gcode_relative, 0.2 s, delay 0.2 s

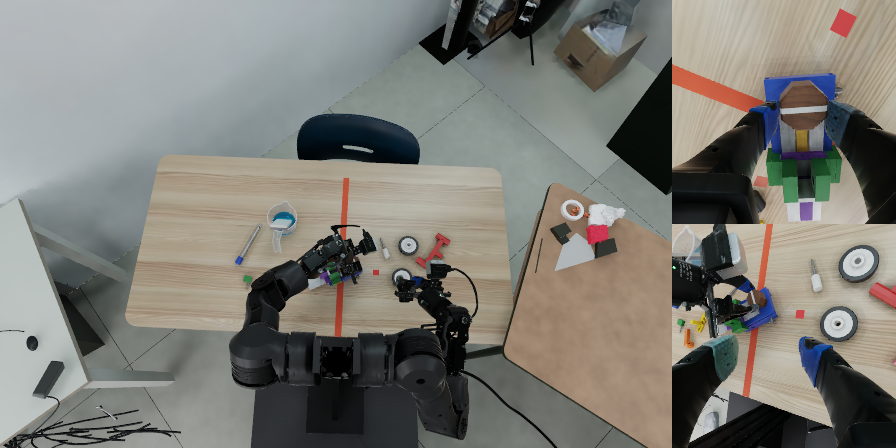R 215 -182 213, 63 40 -67, 9 -89 -45, 44. L 301 -42 68, 9 -27 -96, -94 -34 1, 32. Camera -41 -6 1324, 35 1 -94, 2 -100 -1

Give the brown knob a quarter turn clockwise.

T1 G91 G1 X0.0 Y0.0 Z0.0 A0.0 B0.0 C0.0 S44.4
T2 G91 G1 X-0.2 Y-0.6 Z0.5 A0.4 B0.0 C0.0 S47.3
